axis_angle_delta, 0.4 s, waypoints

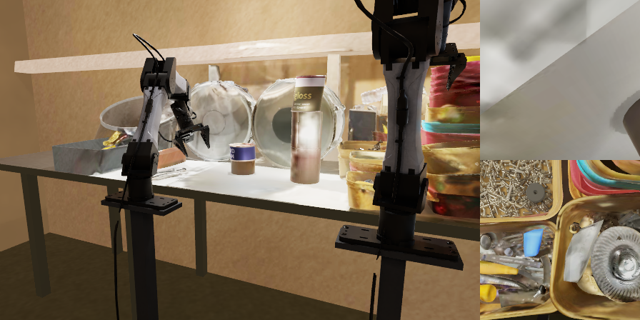R 270 -356 310, 47 -1 -88, 0 -100 1, 93. L 403 383 84, 0 -43 -90, 78 -57 27, 93. Camera -654 -284 280, 89 41 -19, 42 -91 0

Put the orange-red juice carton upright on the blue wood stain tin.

right position: -0.1 0.0 -0.1; rotation: -0.24 -0.81 0.53 0.2; gripper: 9.4
left position: -0.5 9.9 3.9; rotation: 0.54 -0.58 -0.61 37.7; gripper: 9.4
